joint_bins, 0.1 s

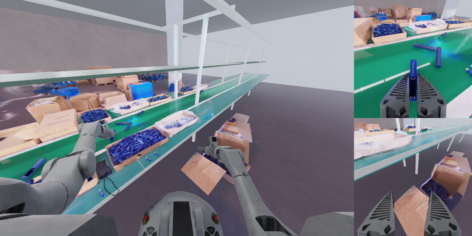R joints -68 0 0 -102 1 -55 1, 502 -222 -54, 75 3 -66, 2 -100 -2, 119. L joints 33 21 -19 -53 1 46 -8, 592 596 17, 69 27 -67, 37 -93 1, 24. Base. Camera -120 26 597, 87 0 -50, 0 -100 0

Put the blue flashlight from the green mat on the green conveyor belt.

128 128 128 128 128 128 128 253 128 128 128 129 128 126 128 29 128 128 128
